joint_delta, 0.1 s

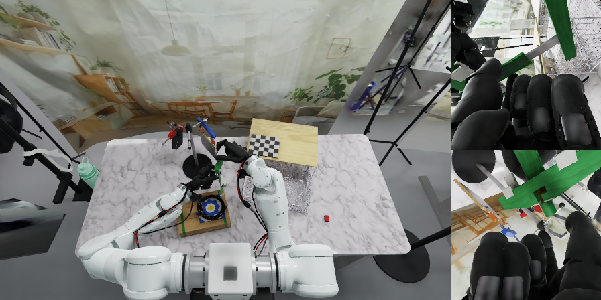R joints -78 -93 78 -112 -45 13 44, 485 43 364, 2 100 -8, -99 4 16, 31, tips -1 -122 194, 17 -153 191, 11 -119 114, 15 -111 103, 21 -115 96. L joints 67 -35 -32 -104 -46 -14 7, 433 46 277, -1 -94 34, 85 -18 -49, 18, tips -24 142 198, -17 157 197, -11 118 119, -7 115 105, 2 117 92. Camera -119 -7 1290, 56 2 -83, -1 -100 -3

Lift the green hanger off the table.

R482494467463440546480487t500500500i500500500 L512520498443517545578482t499500500i500501500
